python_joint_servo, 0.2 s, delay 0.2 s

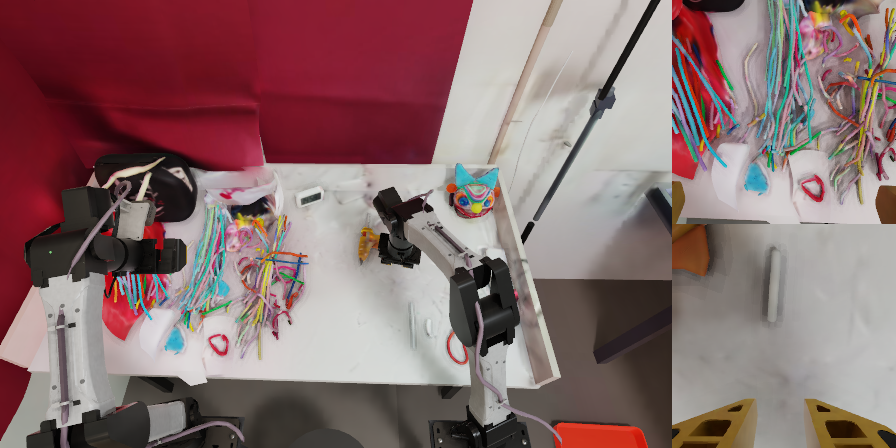R joints 23 121 100 -64 5 35, 397 -151 71, 11 -3 -99, -19 -98 1, 22. L joints 13 77 99 -84 7 10, 276 355 309, 49 -1 -87, 1 -100 2, 94. Camera -107 -26 981, 56 3 -83, 2 -100 -2
right.servo_j([0.409, 2.110, 1.744, -1.116, 0.080, 0.603])
right.gripper.move(0.022)
left.servo_j([0.227, 1.341, 1.726, -1.460, 0.126, 0.180])
left.gripper.move(0.094)

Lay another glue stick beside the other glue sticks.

right.servo_j([0.376, 2.244, 1.924, -1.159, 0.092, 0.648])
